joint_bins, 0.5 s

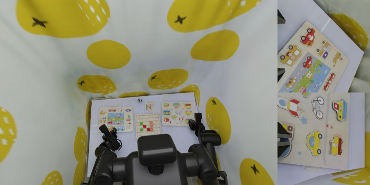R joints 33 -21 -22 -130 -26 62 5, 293 -387 33, 57 0 -82, 0 -100 0, 7. L joints 43 28 4 -144 72 30 71, 239 306 91, 47 33 -82, 57 -82 0, 79. Camera 51 57 1249, 41 -1 -91, -7 -100 -2

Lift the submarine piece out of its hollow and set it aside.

155 132 106 104 121 129 137 4 128 128 128 128 128 128 128 192
